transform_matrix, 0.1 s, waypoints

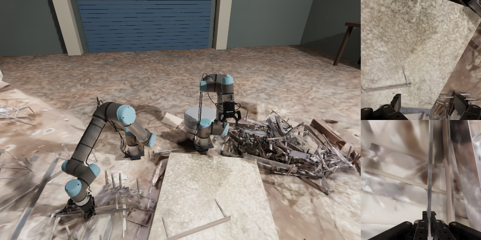R 571 -538 91, -16 8 -98, -98 7 17, 7. L 377 360 486, 48 0 -88, 2 100 1, 87. Camera 1375 -144 1206, -84 15 -53, 17 98 0
right matrix: -0.080 -0.983 -0.164 0.571 -0.995 0.067 0.080 -0.538 -0.068 0.170 -0.983 0.091; gripper: 0.007
left matrix: -0.875 0.018 0.483 0.377 0.021 1.000 0.001 0.360 -0.483 0.011 -0.876 0.486; gripper: 0.087

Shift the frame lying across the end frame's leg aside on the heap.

right matrix: -0.068 -0.983 -0.168 0.576 -0.996 0.057 0.071 -0.535 -0.060 0.172 -0.983 0.054; gripper: 0.000
left gripper: 0.088
